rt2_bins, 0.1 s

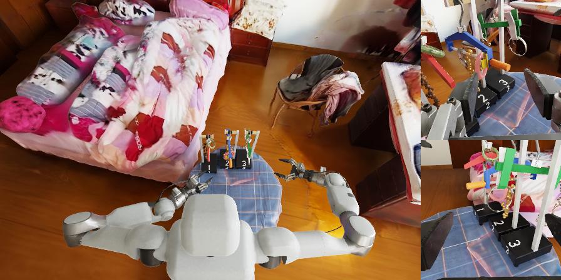R 451 -363 298, 39 90 -19, 92 -40 1, 94. L 379 23 327, 69 -68 -25, -70 -72 -1, 47. Camera -100 -13 1442, 53 2 -84, 2 -100 -1

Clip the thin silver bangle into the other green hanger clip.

0 128 128 128 128 128 128 15 127 130 128 128 128 128 132
